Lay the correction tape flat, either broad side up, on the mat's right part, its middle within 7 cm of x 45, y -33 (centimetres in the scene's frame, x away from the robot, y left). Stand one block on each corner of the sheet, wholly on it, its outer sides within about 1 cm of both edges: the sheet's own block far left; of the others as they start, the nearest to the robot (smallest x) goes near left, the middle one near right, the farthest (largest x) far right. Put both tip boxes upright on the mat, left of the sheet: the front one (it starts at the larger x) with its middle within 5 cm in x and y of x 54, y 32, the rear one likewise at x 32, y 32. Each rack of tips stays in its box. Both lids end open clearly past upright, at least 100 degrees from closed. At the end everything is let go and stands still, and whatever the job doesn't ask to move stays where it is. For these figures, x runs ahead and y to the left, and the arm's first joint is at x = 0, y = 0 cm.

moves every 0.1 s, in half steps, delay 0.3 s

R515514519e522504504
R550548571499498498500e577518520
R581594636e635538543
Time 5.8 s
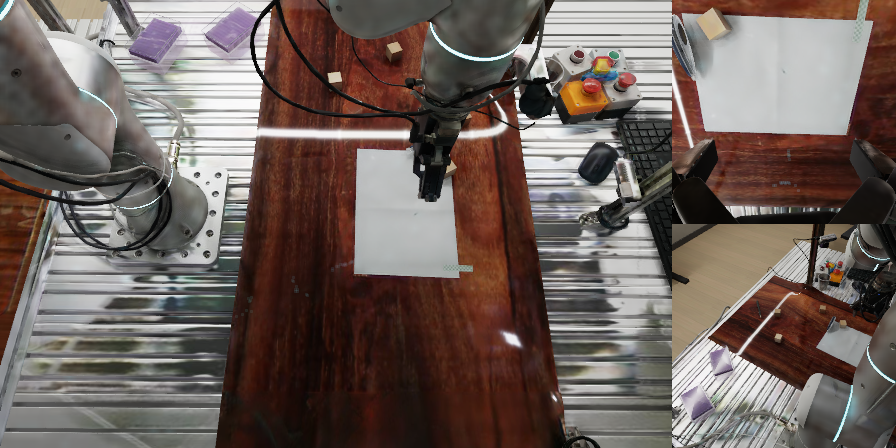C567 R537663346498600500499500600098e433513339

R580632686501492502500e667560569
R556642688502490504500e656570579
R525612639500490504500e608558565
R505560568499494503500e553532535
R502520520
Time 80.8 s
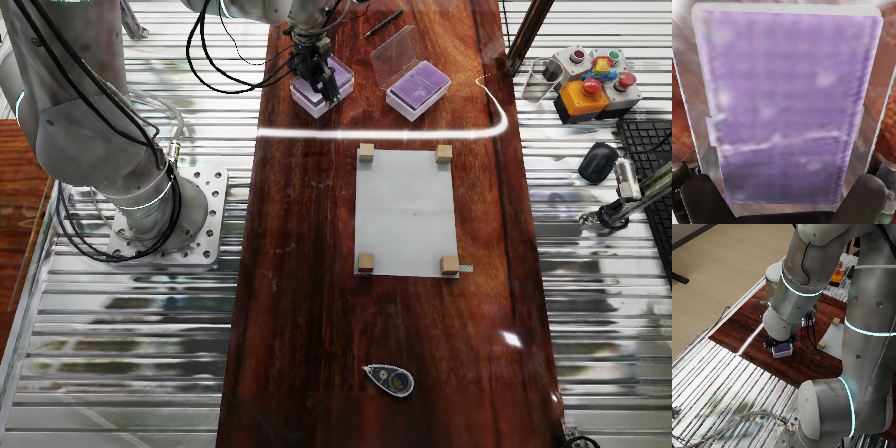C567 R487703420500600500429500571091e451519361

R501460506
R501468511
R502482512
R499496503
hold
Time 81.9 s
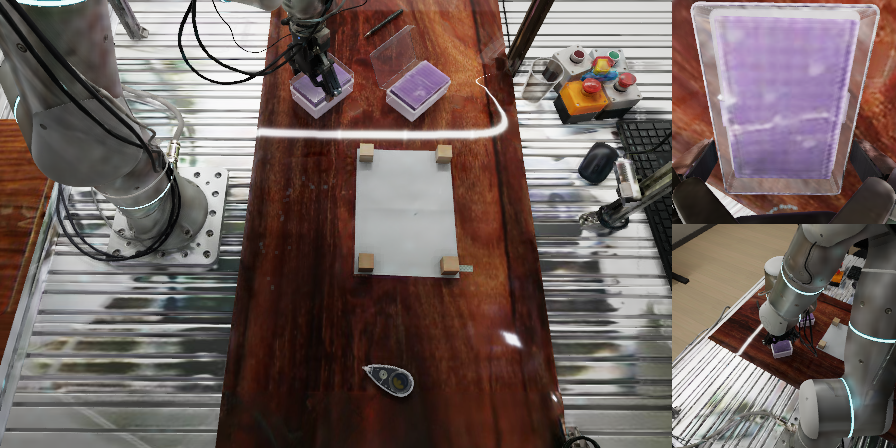C567 R487698419500600500429500571095e447517357

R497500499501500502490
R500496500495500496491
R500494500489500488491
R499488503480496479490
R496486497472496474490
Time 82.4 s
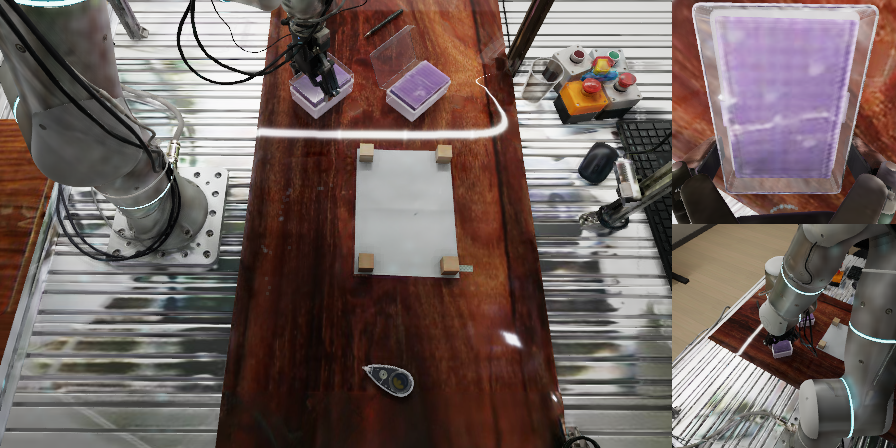C567 R487698419501600499430501571090e446517357

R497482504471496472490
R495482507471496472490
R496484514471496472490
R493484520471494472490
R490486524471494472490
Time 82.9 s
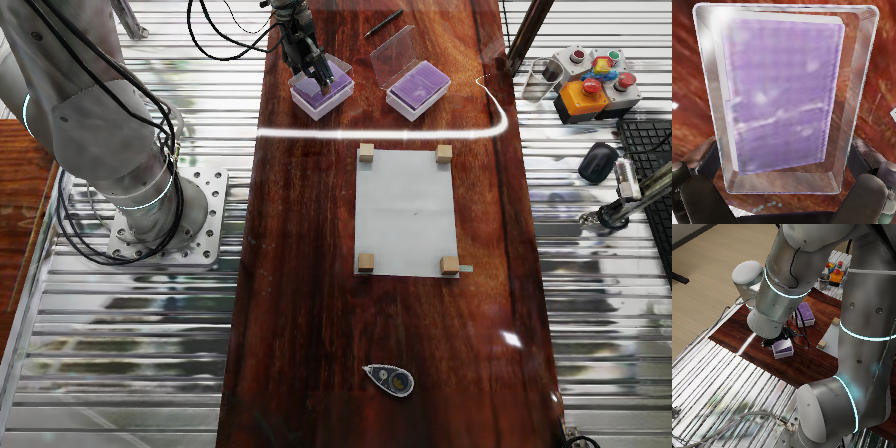C567 R488694417520596479434529569090e441516364

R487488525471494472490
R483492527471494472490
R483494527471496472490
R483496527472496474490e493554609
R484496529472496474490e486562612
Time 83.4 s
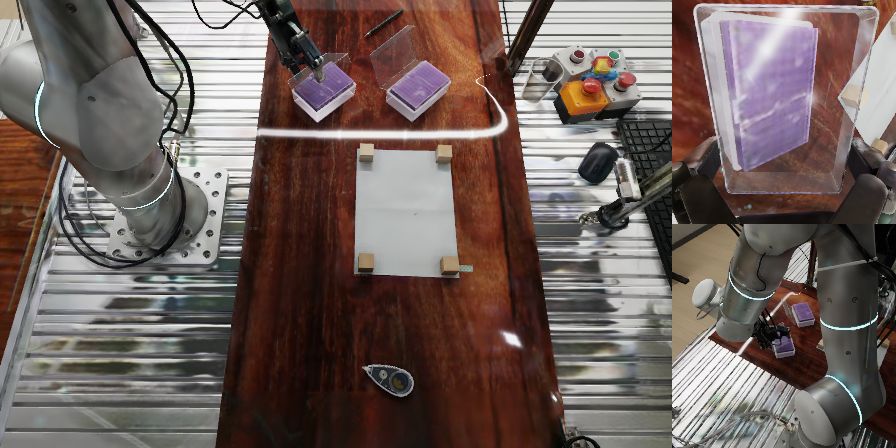C567 R488689417543578455446562557090e439521379

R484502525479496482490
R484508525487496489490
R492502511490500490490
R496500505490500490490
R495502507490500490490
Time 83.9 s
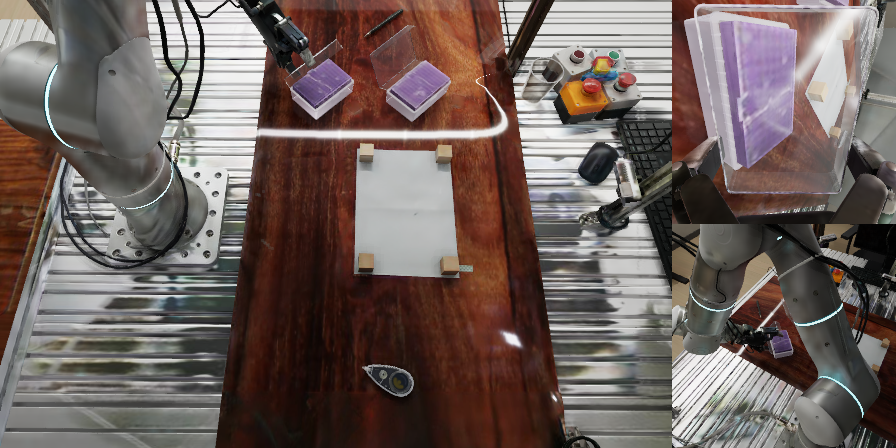C567 R485687421559556441461583539090e436532402

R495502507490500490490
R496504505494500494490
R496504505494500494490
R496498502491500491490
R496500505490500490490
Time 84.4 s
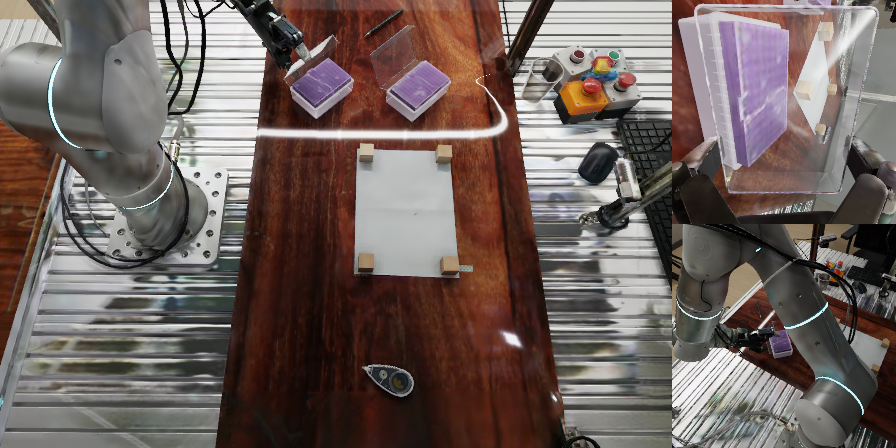C567 R485686422563546437467589533090e433538410

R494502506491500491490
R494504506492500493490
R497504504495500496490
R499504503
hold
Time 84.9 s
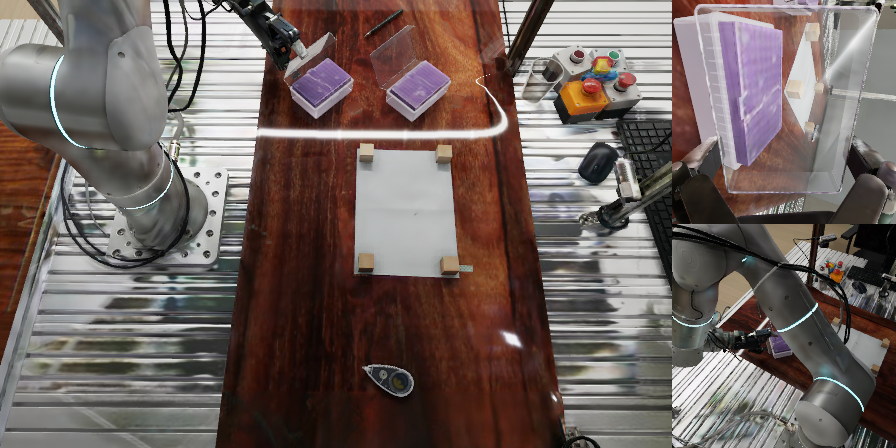C567 R484685423565538434473593526090e430543416

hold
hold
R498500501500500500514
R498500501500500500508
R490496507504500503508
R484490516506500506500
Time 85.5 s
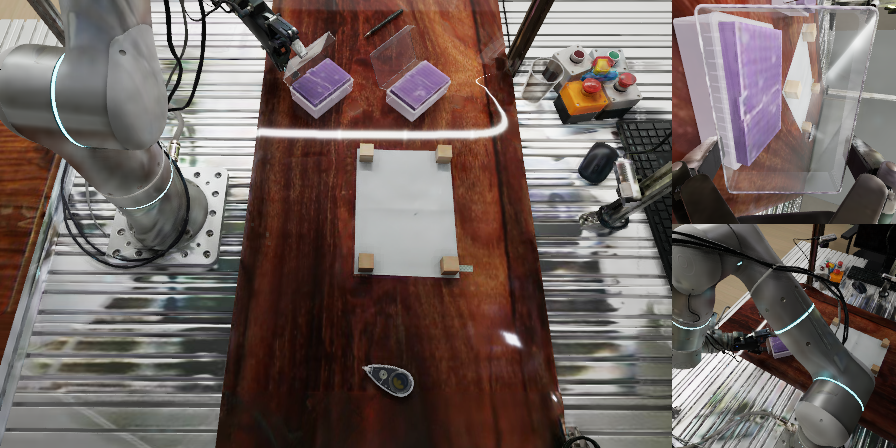C567 R484686423566536434474593525090e429545418

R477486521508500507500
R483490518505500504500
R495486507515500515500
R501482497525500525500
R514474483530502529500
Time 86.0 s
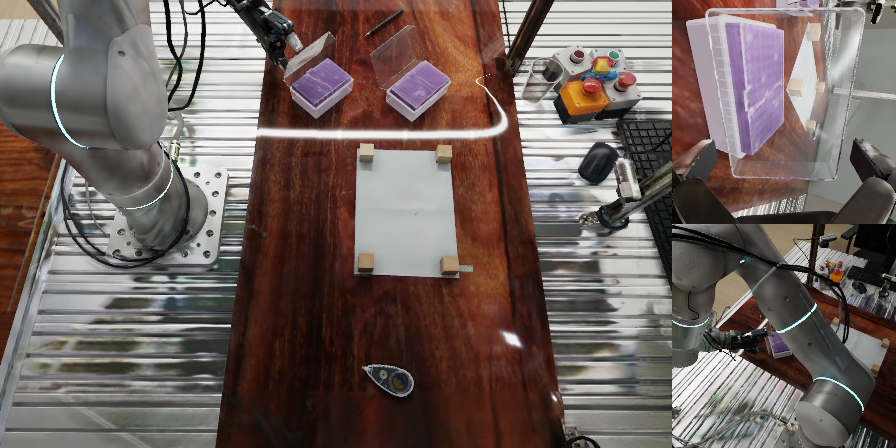C567 R481684425565540435472592528098e430541414

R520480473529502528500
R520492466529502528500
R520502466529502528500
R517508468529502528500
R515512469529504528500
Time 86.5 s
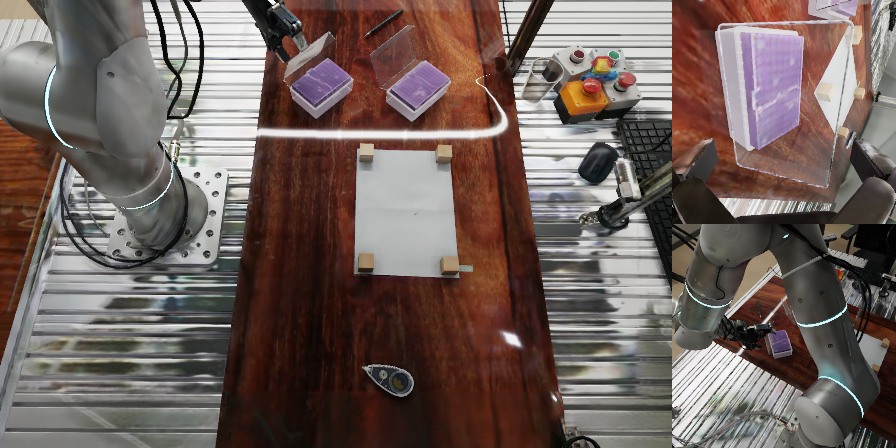C567 R482684427553566447452575546098e436527394

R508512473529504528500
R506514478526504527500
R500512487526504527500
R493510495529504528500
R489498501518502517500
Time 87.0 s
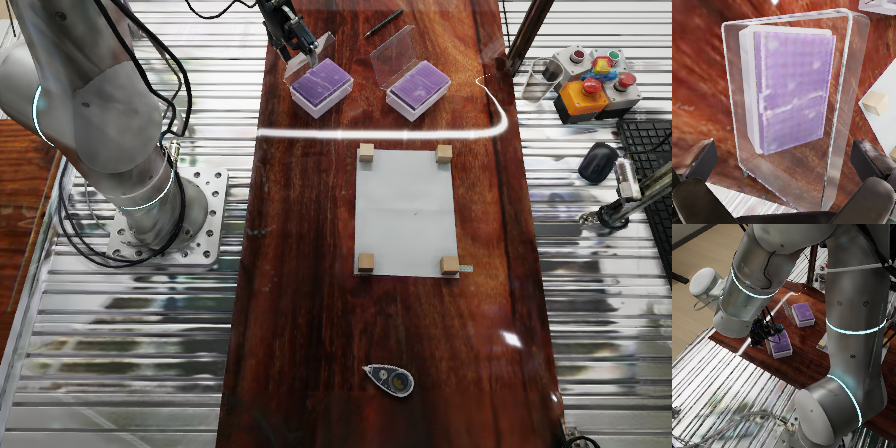C567 R483688425532589468436545562098e438517370

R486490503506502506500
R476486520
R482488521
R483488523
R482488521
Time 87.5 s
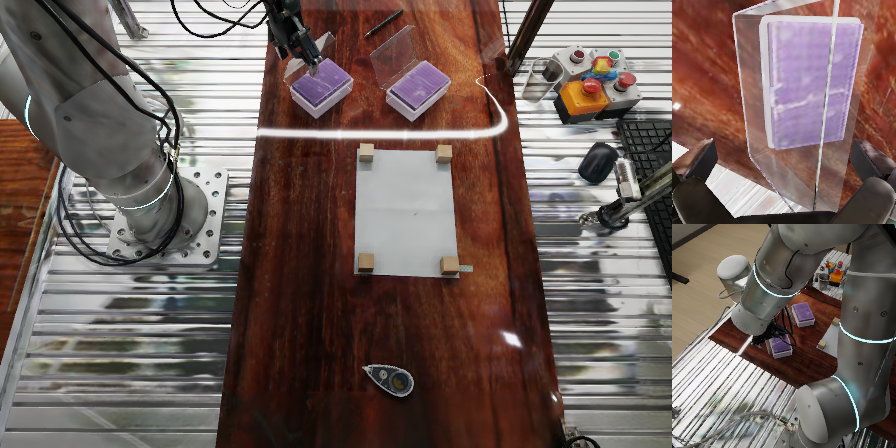C567 R480688426517597482432525569098e437515361

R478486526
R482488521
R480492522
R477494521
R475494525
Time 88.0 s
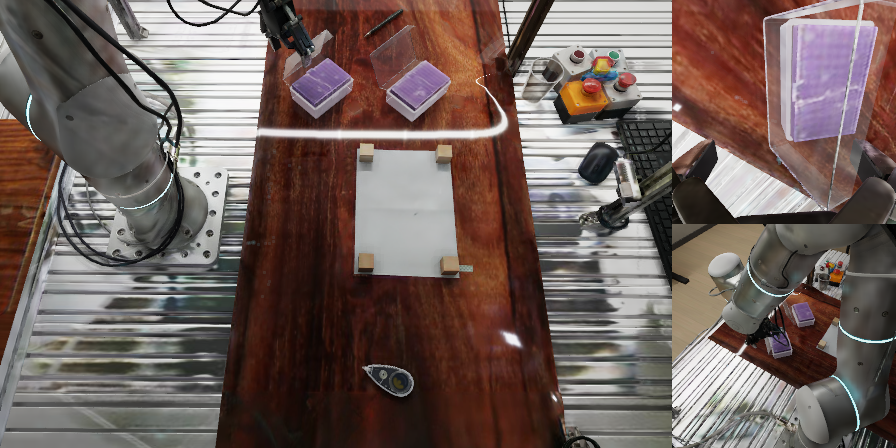C567 R476686430517597482432525569098e436514361

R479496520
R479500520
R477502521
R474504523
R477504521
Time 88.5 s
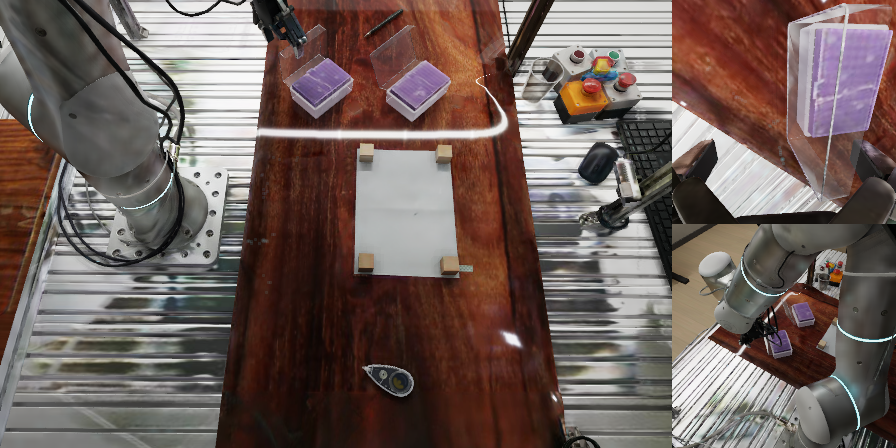C567 R472685435518597482432525569098e436515362

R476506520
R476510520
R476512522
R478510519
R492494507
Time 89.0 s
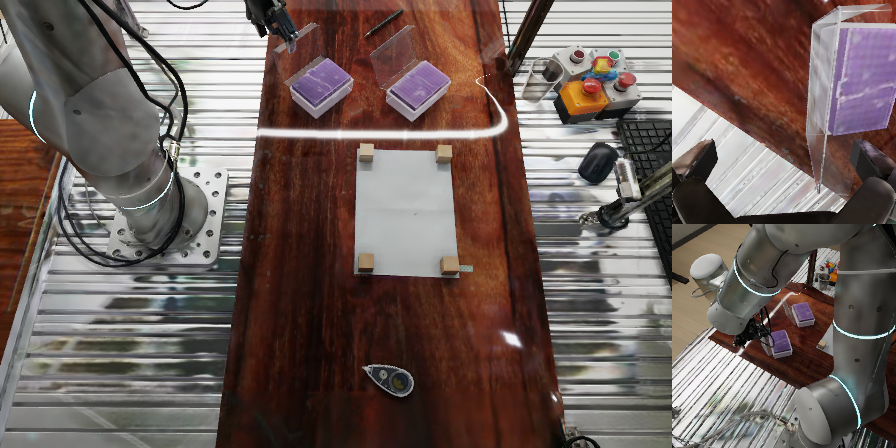C567 R468686439517597482432525569098e437515365

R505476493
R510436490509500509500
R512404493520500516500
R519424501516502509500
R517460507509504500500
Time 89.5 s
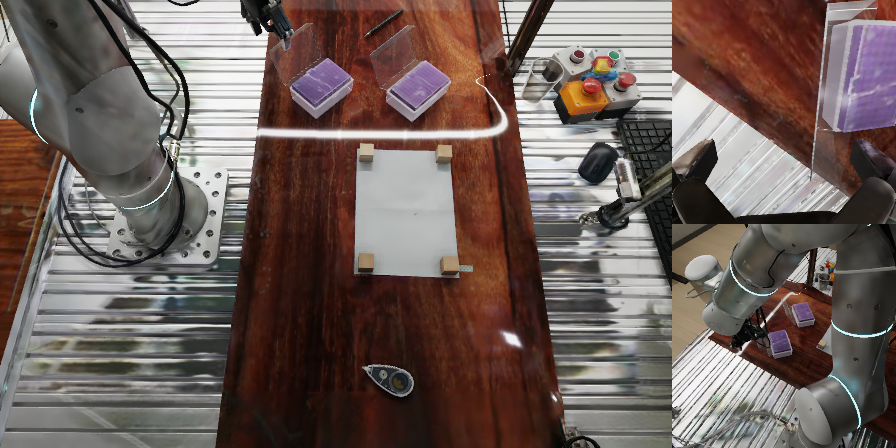C567 R465685440515597482431523568098e436515365

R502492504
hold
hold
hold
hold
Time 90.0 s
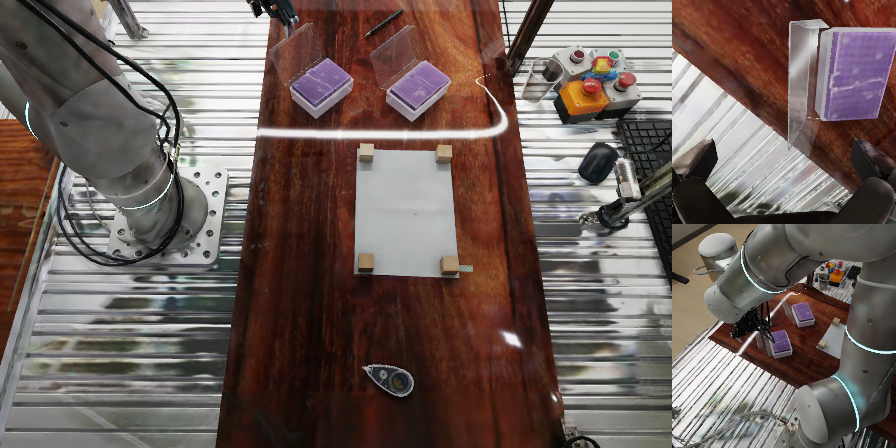C567 R467674440510599490430514570098e430512353

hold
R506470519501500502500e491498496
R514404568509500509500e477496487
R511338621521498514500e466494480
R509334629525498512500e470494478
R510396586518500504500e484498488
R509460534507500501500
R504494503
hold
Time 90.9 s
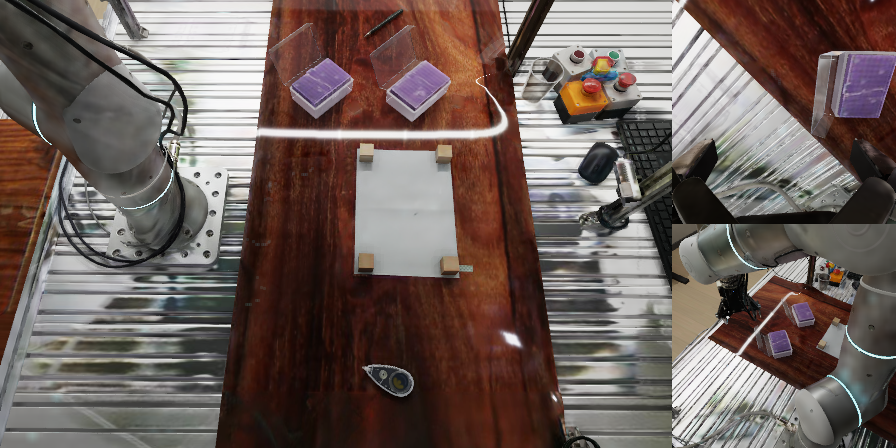C567 R466651454500600498428501570098e425511350

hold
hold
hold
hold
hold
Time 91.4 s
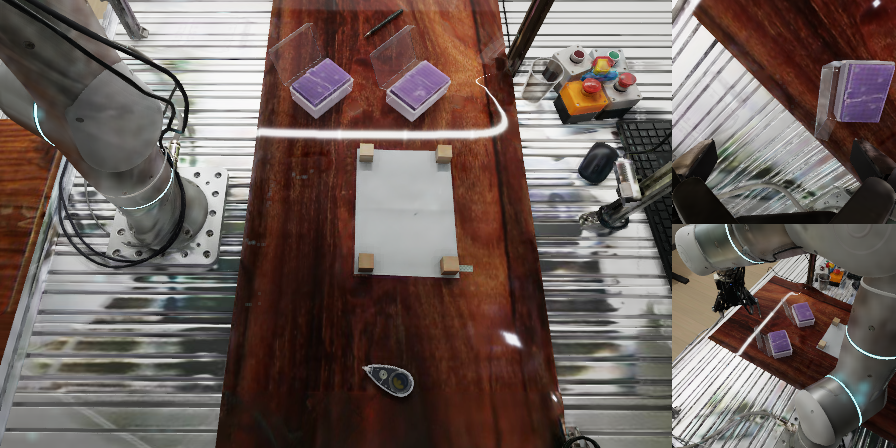C567 R467648457500600500428500570098e425511349

hold
hold
hold
hold
hold
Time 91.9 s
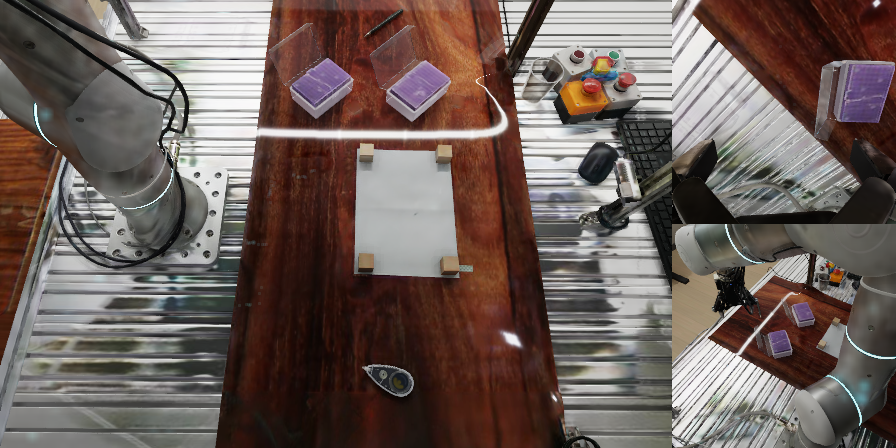C567 R467648457500600500428500570098e425511349

hold
hold
hold
hold
hold
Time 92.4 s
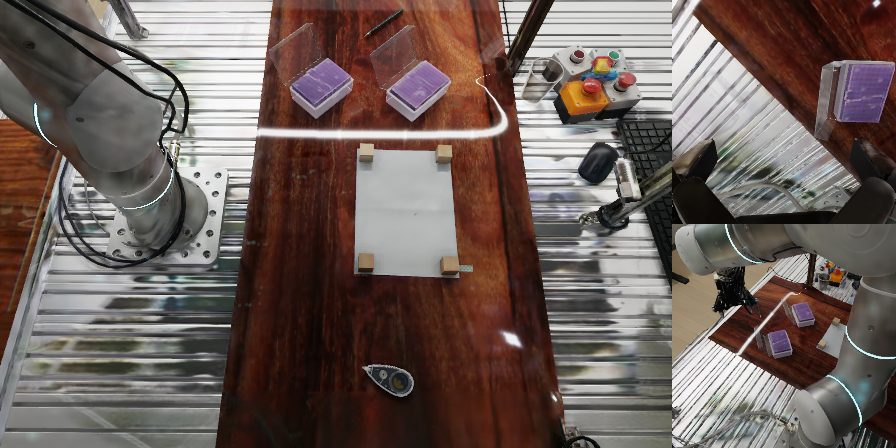C567 R467648457500600500428500570098e425511349

done
